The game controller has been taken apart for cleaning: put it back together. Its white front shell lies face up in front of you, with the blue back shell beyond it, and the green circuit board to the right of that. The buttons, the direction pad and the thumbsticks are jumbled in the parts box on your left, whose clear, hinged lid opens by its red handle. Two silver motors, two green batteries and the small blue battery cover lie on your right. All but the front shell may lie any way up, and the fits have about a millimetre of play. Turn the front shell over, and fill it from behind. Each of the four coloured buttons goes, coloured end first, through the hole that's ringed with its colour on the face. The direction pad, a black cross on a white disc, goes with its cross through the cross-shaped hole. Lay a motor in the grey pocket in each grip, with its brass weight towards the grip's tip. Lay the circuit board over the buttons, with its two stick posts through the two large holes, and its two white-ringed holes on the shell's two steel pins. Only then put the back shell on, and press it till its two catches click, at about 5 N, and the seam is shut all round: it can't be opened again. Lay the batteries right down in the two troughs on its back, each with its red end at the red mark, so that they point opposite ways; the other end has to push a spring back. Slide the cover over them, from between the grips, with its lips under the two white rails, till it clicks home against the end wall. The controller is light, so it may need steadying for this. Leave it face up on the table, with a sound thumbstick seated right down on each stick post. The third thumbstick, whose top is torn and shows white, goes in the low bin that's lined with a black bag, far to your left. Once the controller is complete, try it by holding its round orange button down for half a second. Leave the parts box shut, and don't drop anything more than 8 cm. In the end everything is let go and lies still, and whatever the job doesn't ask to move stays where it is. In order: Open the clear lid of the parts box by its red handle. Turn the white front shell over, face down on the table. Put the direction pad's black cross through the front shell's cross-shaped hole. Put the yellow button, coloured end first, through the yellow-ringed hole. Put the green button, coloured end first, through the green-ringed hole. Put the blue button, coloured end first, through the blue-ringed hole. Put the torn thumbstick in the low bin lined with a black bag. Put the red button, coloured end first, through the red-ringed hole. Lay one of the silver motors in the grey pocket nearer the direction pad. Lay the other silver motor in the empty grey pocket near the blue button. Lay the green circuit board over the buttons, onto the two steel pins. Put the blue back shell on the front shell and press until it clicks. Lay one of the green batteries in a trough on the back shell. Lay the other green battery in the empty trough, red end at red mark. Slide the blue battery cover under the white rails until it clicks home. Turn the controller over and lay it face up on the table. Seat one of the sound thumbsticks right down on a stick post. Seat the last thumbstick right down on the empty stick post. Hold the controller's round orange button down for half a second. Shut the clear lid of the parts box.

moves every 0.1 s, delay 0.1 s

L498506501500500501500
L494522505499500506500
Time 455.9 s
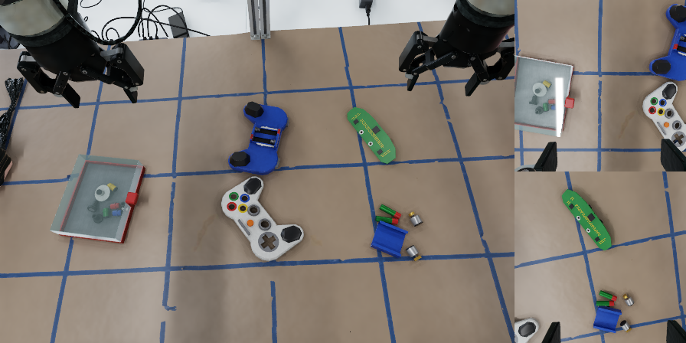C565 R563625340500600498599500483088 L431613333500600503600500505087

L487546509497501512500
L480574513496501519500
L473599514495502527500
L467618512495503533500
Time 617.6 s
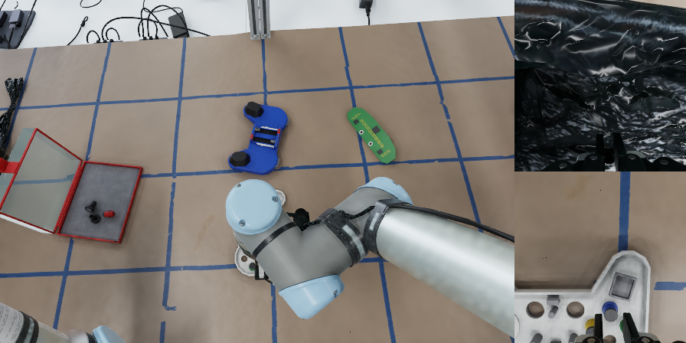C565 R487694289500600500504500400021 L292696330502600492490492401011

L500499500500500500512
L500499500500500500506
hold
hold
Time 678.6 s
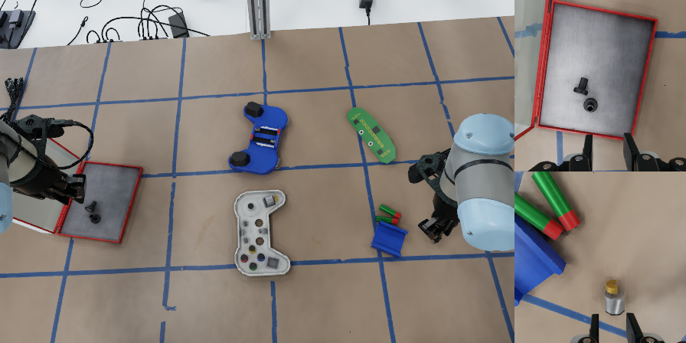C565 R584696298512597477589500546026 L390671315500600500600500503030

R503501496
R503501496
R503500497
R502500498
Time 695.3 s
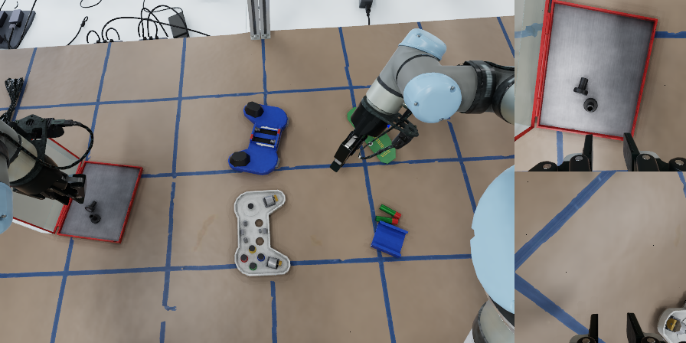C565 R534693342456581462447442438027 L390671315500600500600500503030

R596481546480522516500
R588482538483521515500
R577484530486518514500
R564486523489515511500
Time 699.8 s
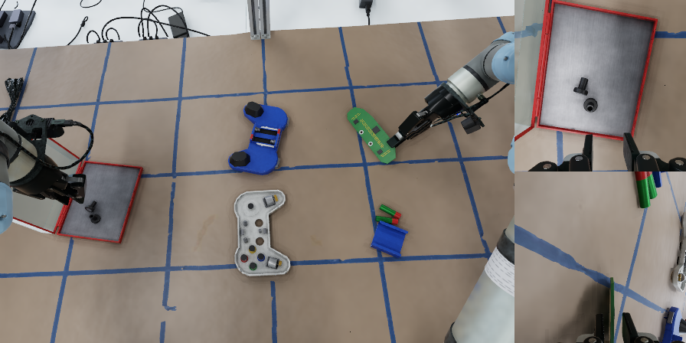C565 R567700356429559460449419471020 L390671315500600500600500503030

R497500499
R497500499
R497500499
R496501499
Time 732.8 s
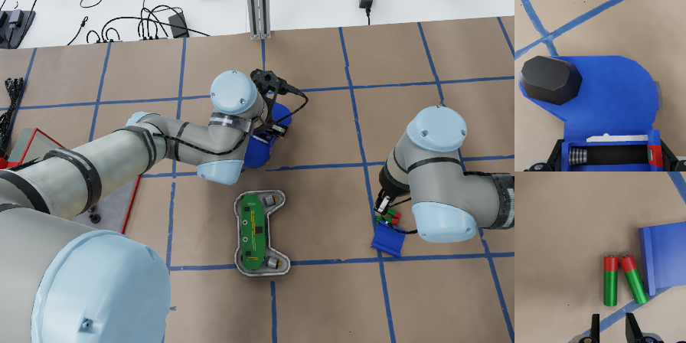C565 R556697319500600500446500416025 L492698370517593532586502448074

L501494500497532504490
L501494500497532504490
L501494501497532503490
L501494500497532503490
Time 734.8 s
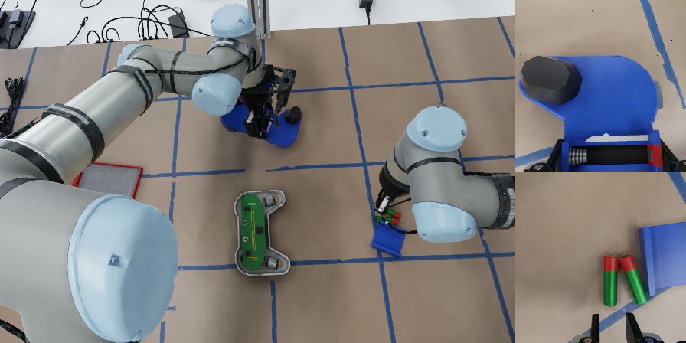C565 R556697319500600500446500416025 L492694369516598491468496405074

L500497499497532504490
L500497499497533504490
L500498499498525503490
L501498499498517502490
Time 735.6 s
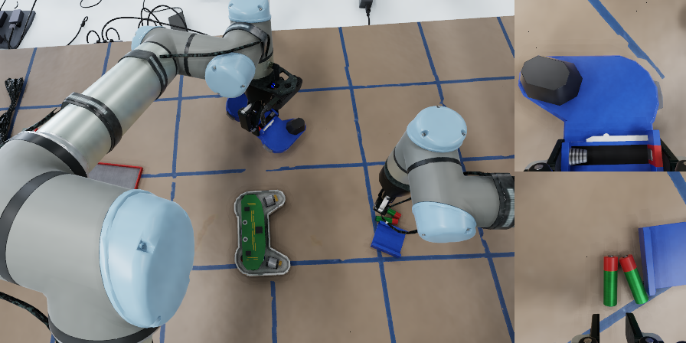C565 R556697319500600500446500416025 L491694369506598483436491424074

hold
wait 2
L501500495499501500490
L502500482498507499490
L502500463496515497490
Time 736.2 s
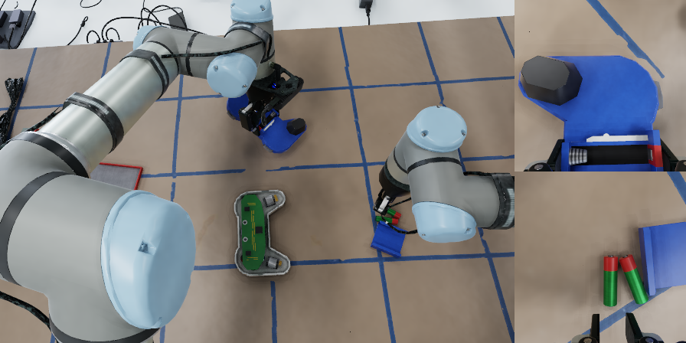C565 R556697319500600500446500416025 L492693369505598483435490425074

L503499440494524495490
L502497418492532493490
L501497400490538491490
L498497386489543490490
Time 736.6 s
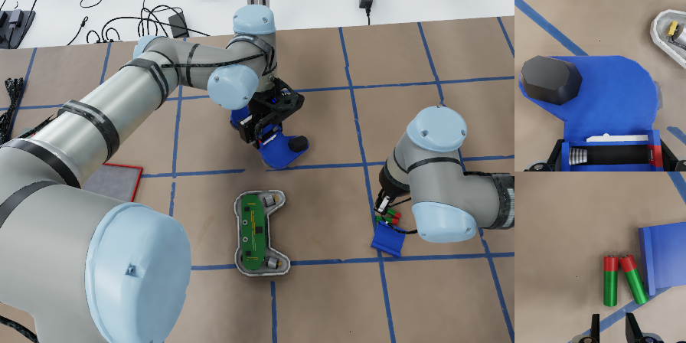C565 R556697319500600500446500416025 L492694356505597477422489438074

L495498379488544489490
L492498378488544488490
L489499385489540488490
L489499400491534489490
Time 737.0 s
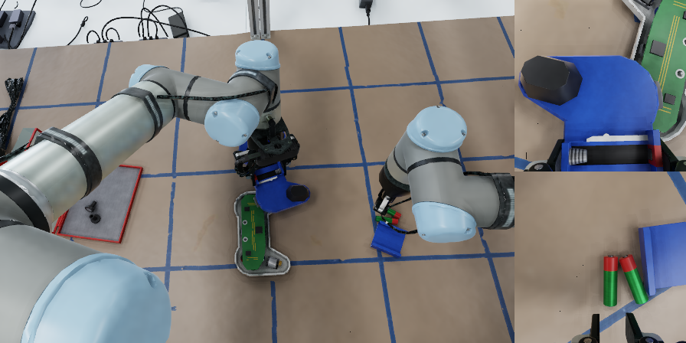C565 R556697319500600500446500416025 L492694328503594466405492471074

L490500424493525491490
L493499450495516494490
L496499471497509496490
L498499485499505498490
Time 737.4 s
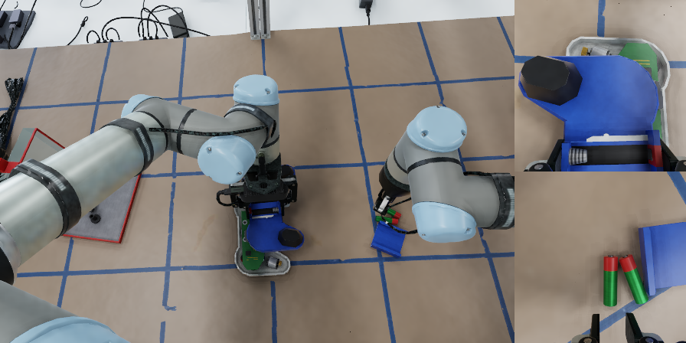C565 R556697319500600500446500416025 L490694309501592460400499494074

L499499492
L500499496
L500499498
hold
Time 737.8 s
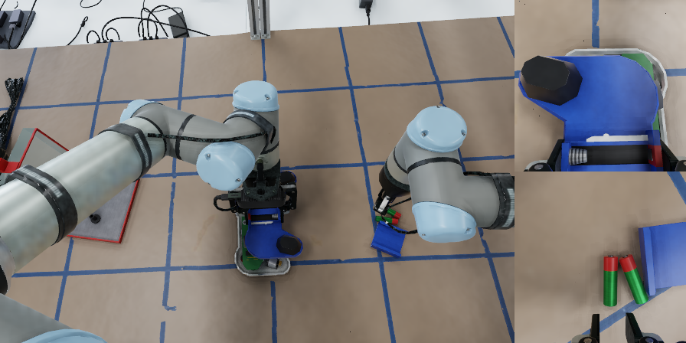C565 R556697319500600500446500416025 L489694306501591459400500497074

hold
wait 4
L496501496
L492502492
L489503489
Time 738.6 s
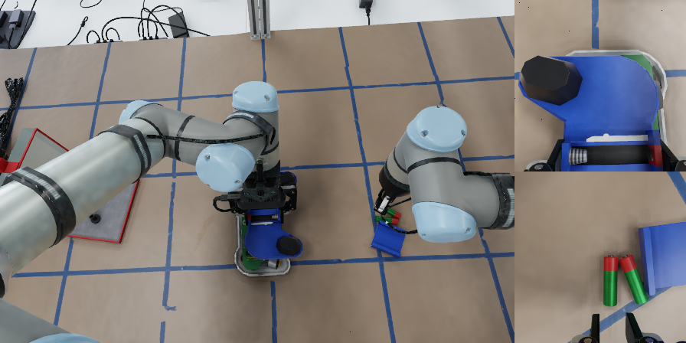C565 R556697319500600500446500416025 L489694305501591459400500498074

L487503488
L487503488
L488503489
L489503489
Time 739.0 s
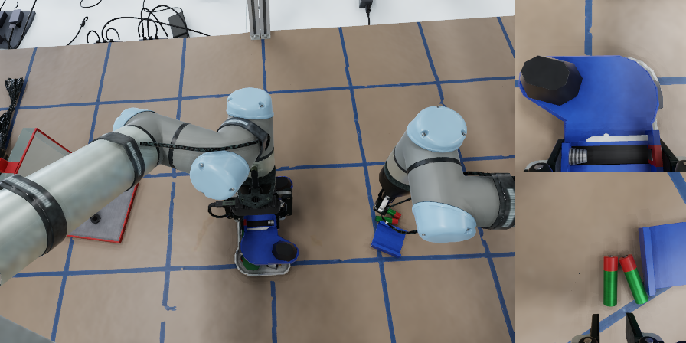C565 R556697319500600500446500416025 L487694303501591459400500497074

L490503490
L490502491
L491502492
L492502493
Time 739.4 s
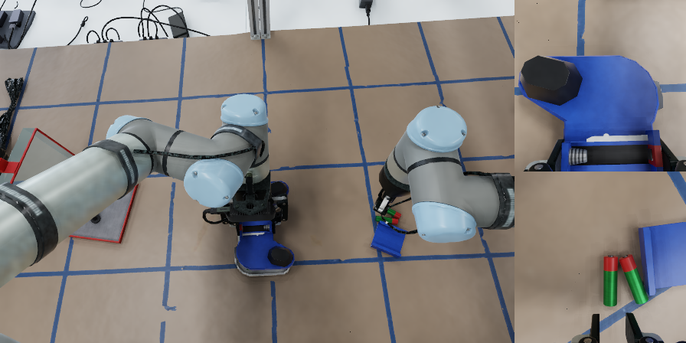C565 R556697319500600500446500416025 L484695300501591459400500497074

L494503495
L496505497
L497506499
L498506500
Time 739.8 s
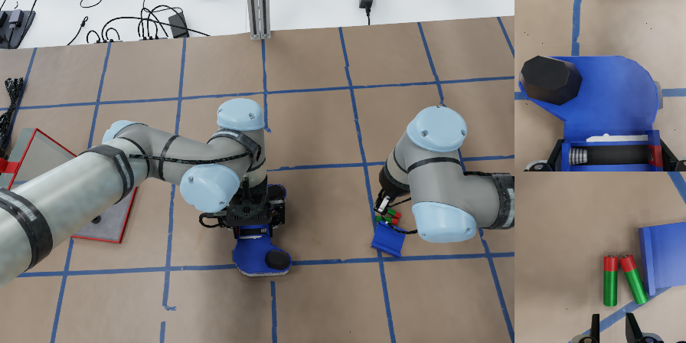C565 R556697319500600500446500416025 L483695299501591459400500497074

L499506500
L499507500
L499506499
L499506499
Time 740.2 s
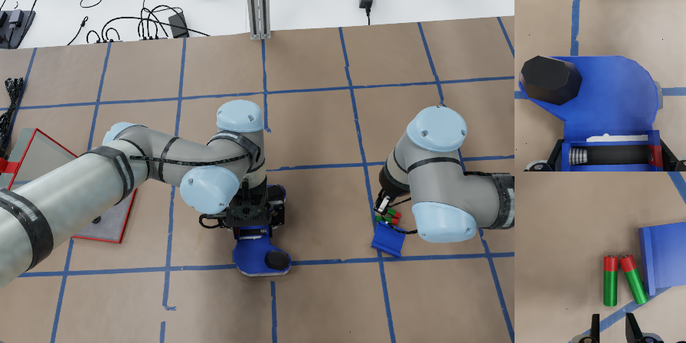C565 R556697319500600500446500416025 L483696299501592460400500497074

L499506499
L499506500
L499506500
L499505500
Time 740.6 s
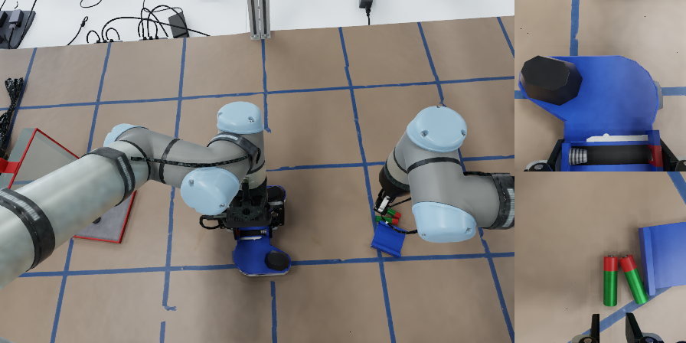C565 R556697319500600500446500416025 L483697299501592460400500497074

L499505500
L499505500
L499505500
L499506500
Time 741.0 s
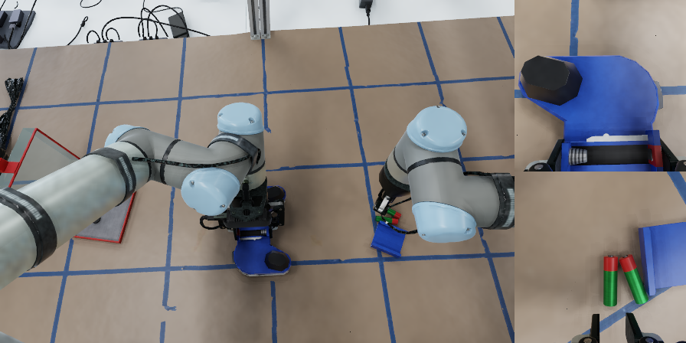C565 R556697319500600500446500416025 L483698299501592460400500497074

L499506499
L499506499
L499505499
L499504500
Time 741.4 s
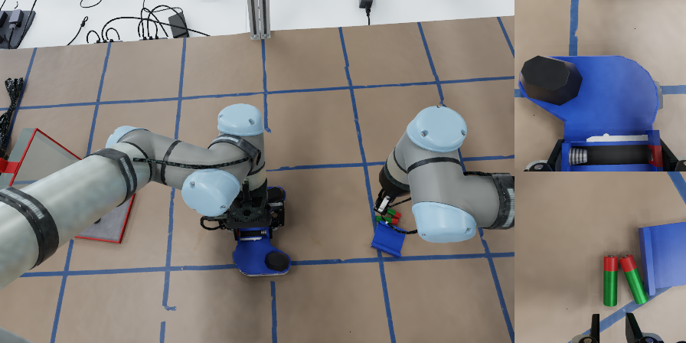C565 R556697319500600500446500416025 L483699299501592460400500497074

L499503500
L499502500
hold
hold
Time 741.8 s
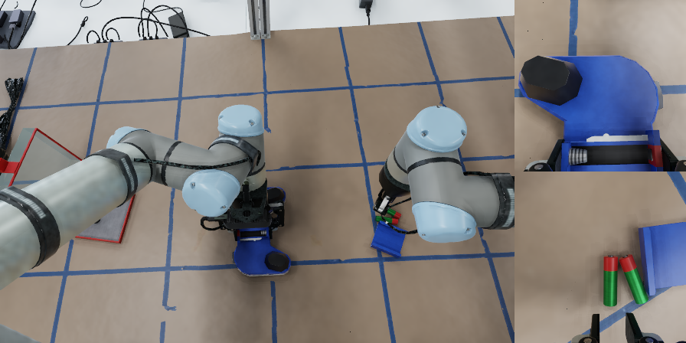C565 R556697319500600500446500416025 L483700298501591460400500497074

L500502500
L500502500
L500503500
L500503500
L500503500
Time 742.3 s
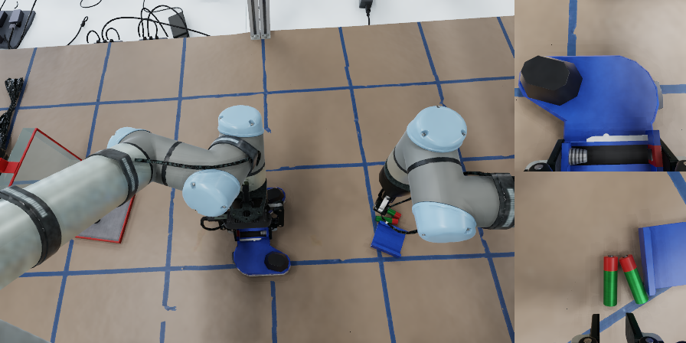C565 R556697319500600500446500416025 L483700299501591459400500497074

L500504500
L500503500
L500502500
hold
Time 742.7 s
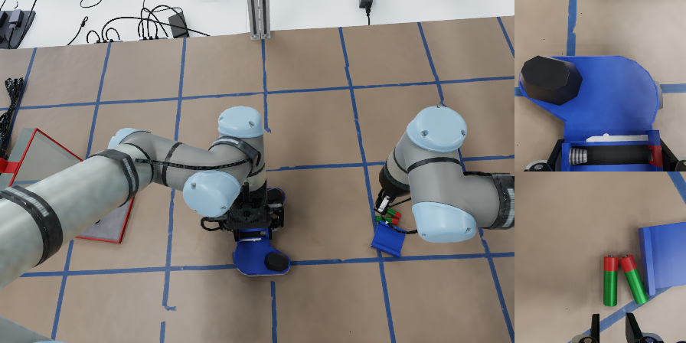C565 R556697319500600500446500416025 L483701299501591459400500497074

hold
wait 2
L500501500500500500514
L500501500500500500511
L500495500500500500511
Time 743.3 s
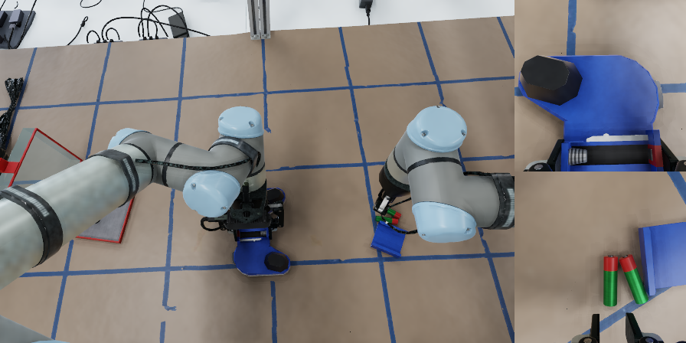C565 R556697319500600500446500416025 L483701299501591459400500497074

L500489500500500500511
L500483499500500500510
L501477500
L501477501
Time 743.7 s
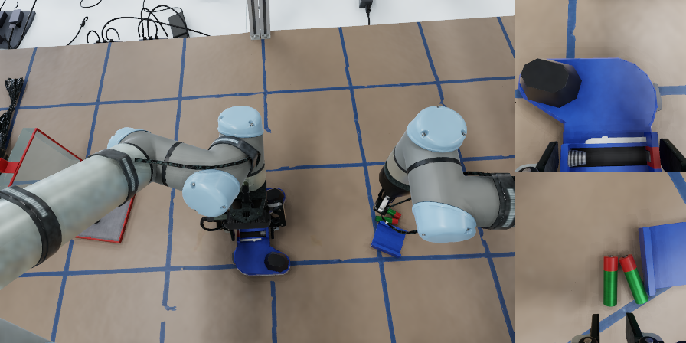C565 R556697319500600500446500416025 L482700298501591459400500497085

L501476501498493497500
L502475501495487494500
L502479501494486494500
L502477501493482493500
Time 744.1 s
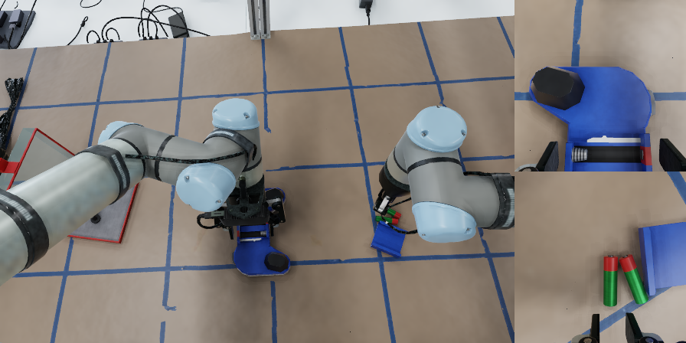C565 R556697319500600500446500416025 L482695298504590457400502493085

L502476501492480492500
L502479501493482493500
L502478500492480492500
L502478500491479492500
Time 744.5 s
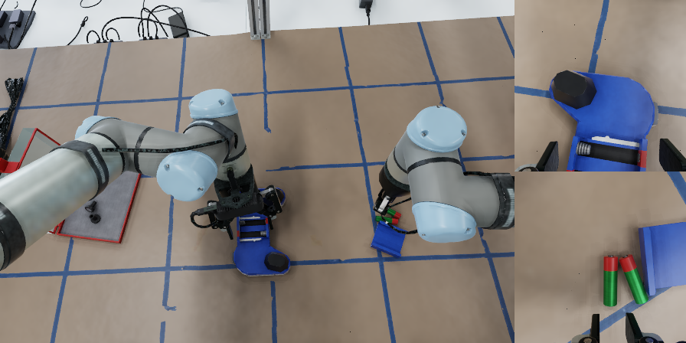C565 R556697319500600500446500416025 L483690298517587453403507478085

L502480500492482493500
L502479500492480492500
L502477500491479491500
L502480500492481493500
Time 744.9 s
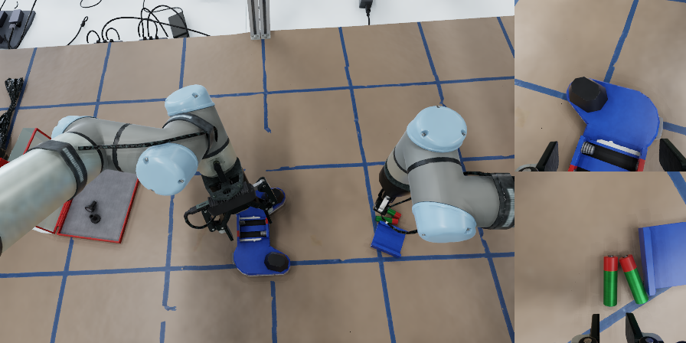C565 R556697319500600500446500416025 L483685298530582451408511462085

L502479500492480492500
L502477500491479492500
L502480500492482493500
L502479500492480492500
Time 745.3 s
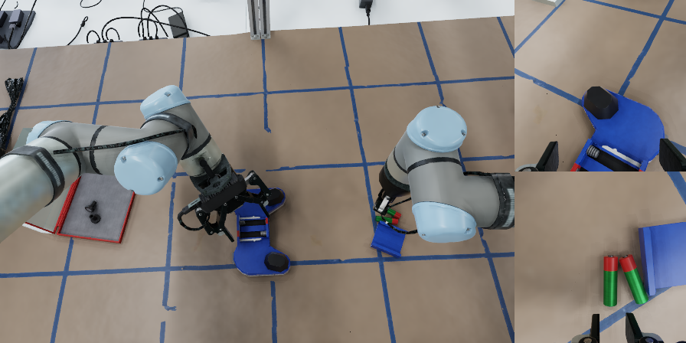C565 R556697319500600500446500416025 L484681298543576452417513446085

L502477501491479492500
L502480501493481493500
L501485501495486495500
L501490500497491496500
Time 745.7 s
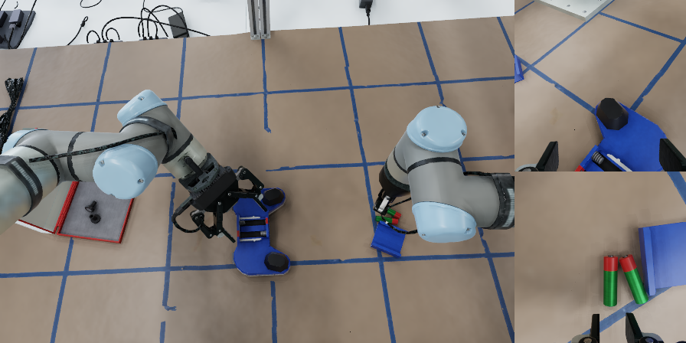C565 R556697319500600500446500416025 L484676298556570455428514432085

L501494500498495498500
L500496500
L500497500
L500498500
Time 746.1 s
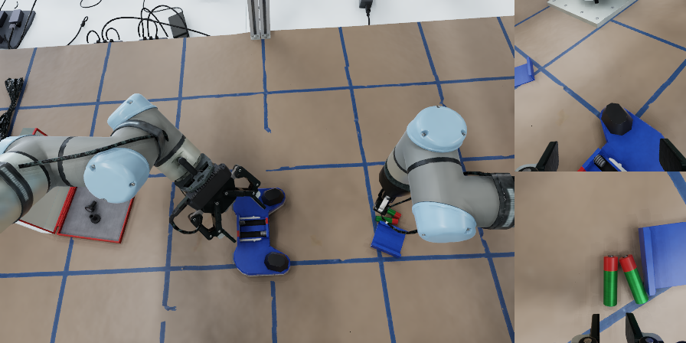C565 R556697319500600500446500416025 L484675299560567457432514428085

hold
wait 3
L498507501498496498500
L491522505493484493500
L482539510486467485500
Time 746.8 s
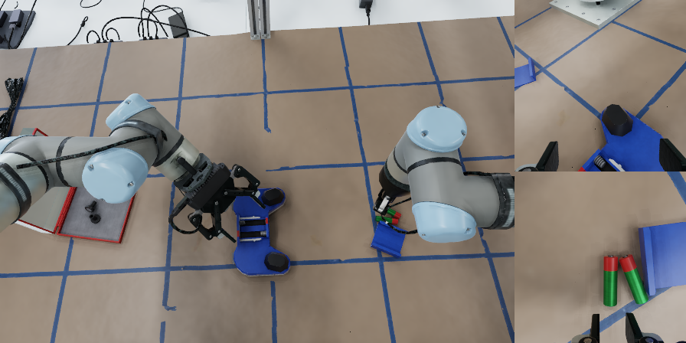C565 R556697319500600500446500416025 L484674299561567457433514427085

L471551513480451477500
L464550514476440472500
L461540513476439470500
L466526510480448474500
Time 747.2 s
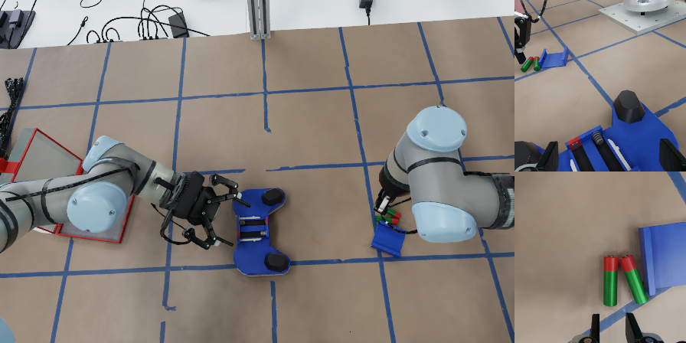C565 R556697319500600500446500416025 L478685301583550474465510407085

L476514506487464482500
L485506504492478489500
L492503502496489494500
L496502501498495497500
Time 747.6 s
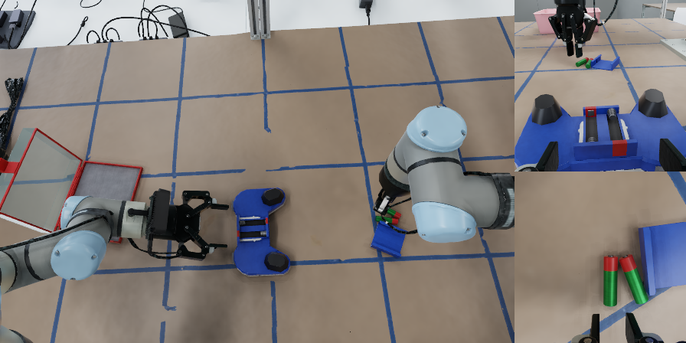C565 R556697319500600500446500416025 L472690303595533500500501400085

L498501500499498498500
hold
hold
hold
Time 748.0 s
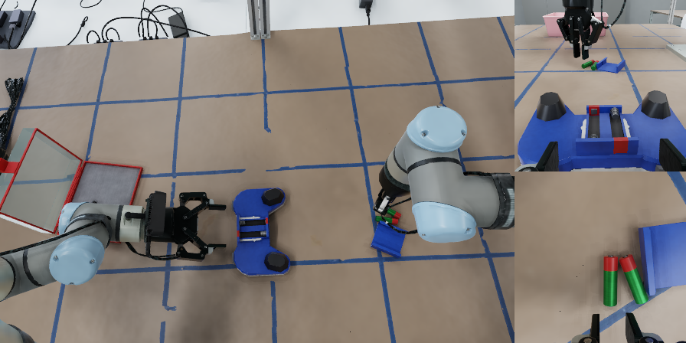C565 R556697319500600500446500416025 L471690303595531503503500400085

hold
hold
hold
hold
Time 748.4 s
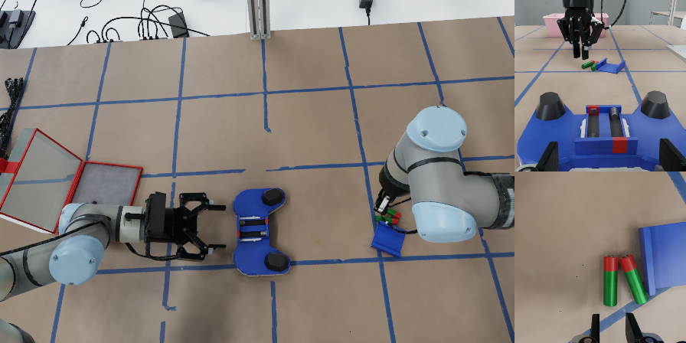C565 R556697319500600500446500416025 L471690303595530503503500400085

L502502501500500501488
L504503501500500501488
L505504501500500501488
L506505500
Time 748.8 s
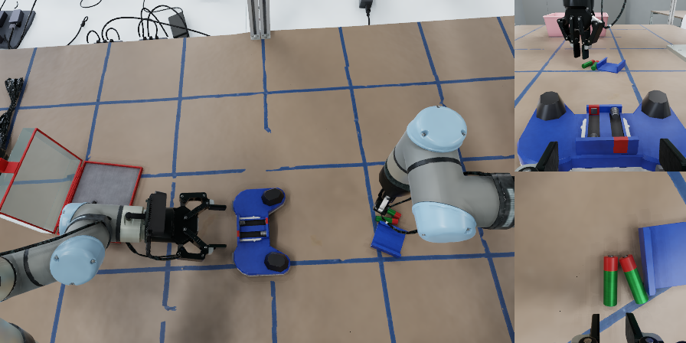C565 R556697319500600500446500416025 L471691304595531503503500400080

L505504500
L505504499
L505504499
L505504499
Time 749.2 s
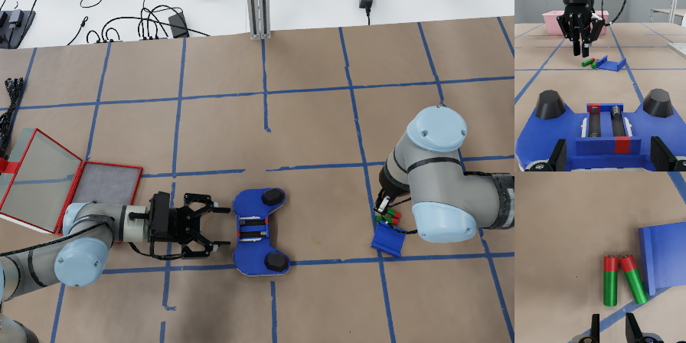C565 R556697319500600500446500416025 L472692304595531503503500400073

L505504499
L505503500
L504503500
L504503500
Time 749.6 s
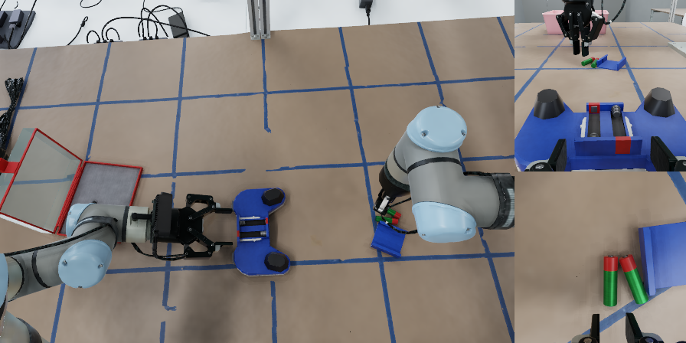C565 R556697319500600500446500416025 L473693304595531503503500400073

L504503499
L504503499
L504503499
L504502499
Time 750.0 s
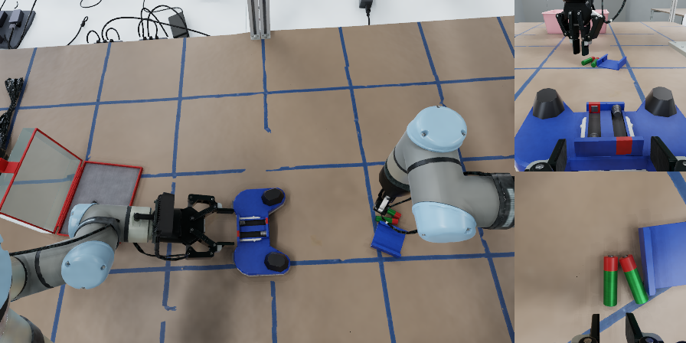C565 R556697319500600500446500416025 L474693304595531503503500400073

L504502499
L504502500
L504503500
L503502500
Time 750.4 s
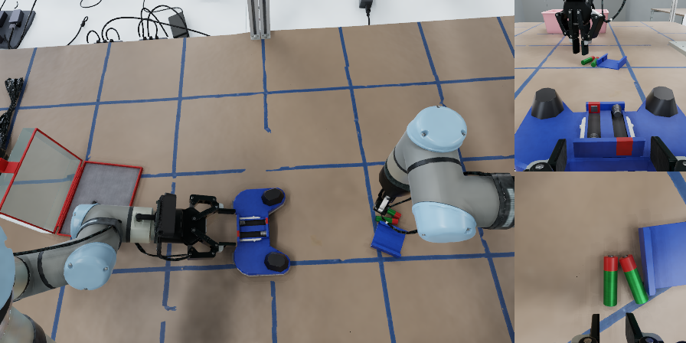C565 R556697319500600500446500416025 L475694304595531503503500400073

L503502499
L502501499
hold
hold
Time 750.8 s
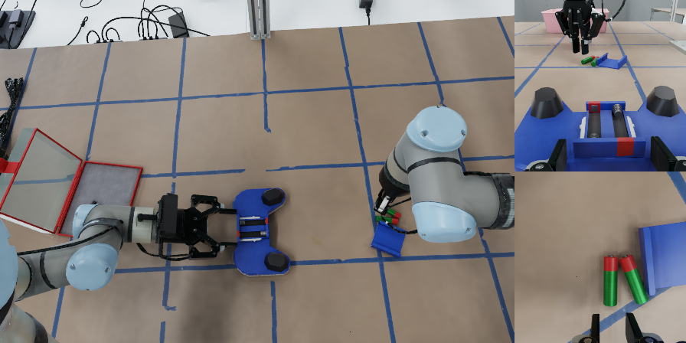C565 R556697319500600500446500416025 L475694304595531503503500400073

hold
L501500500500500499460
L500500500500500499460
L500500500500500499460
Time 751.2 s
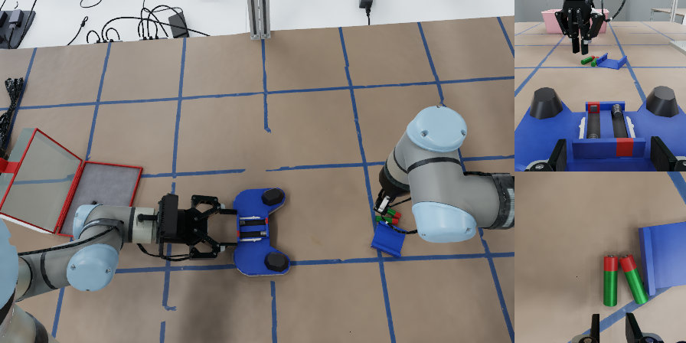C565 R556697319500600500446500416025 L475694304595531503503500400073

hold
L499500501500500500460
L499500501500500500460
L499500501500500501460
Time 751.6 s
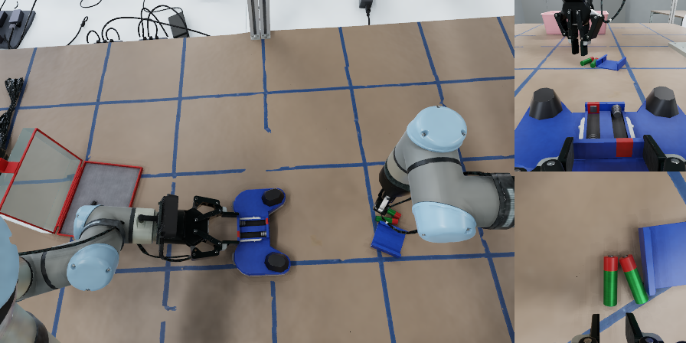C565 R556697319500600500446500416025 L476694303595530502503499400062

R500503500500500500495
R500506500500501500495
R500511500500501500495
R500515499
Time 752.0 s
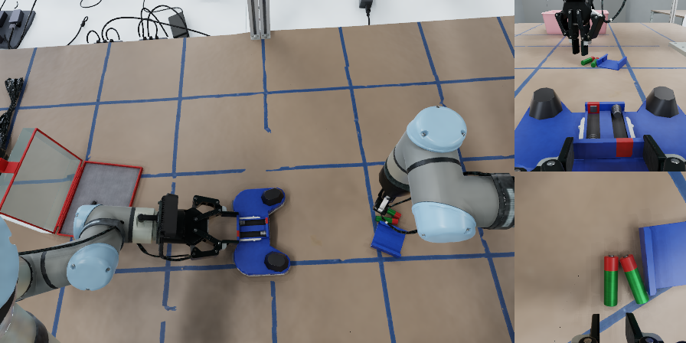C565 R556698319500600500446500416024 L475694304595531503503499400062

R500518500
R500518500
R500515500
R503512498
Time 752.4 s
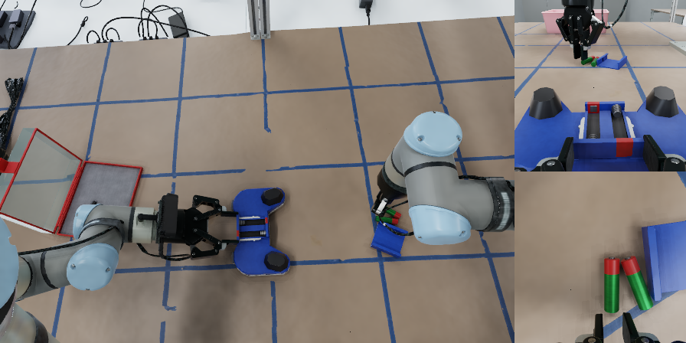C565 R556701319500600500446500416020 L475694304595531503503499400062

R505509497
R507506495
R508504494
R509502494
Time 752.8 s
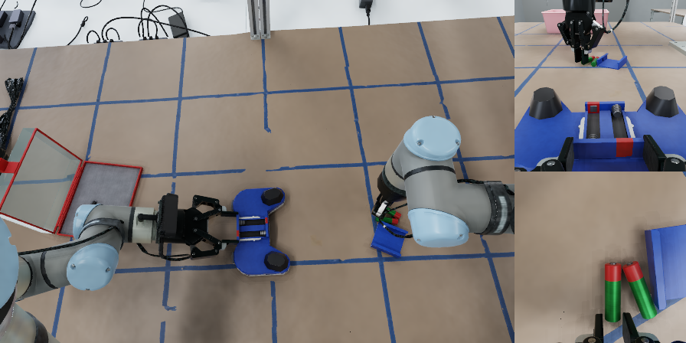C565 R557704318500600500446500416020 L475694304595531503503499400062

R509501494
R508500495
R508500495
R507500496
